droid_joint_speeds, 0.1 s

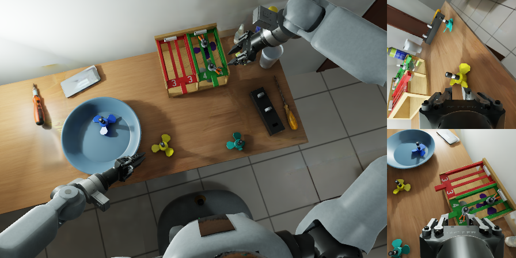R joints -119 -51 68 83 78 -22 -50, 563 -166 267, 15 48 -86, 95 -30 0, 36. L joints 87 5 4 -117 18 -18 -11, 332 188 79, 41 -75 -52, -57 23 -79, 22. Camera 160 34 1109, 22 -4 -97, -19 -98 0

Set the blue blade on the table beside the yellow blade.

[0.00, 0.00, 0.00, 0.00, 0.00, 0.00, 0.00, 0.65, -0.01, 0.01, -0.01, 0.01, -0.01, -0.01, 0.00, 0.78]
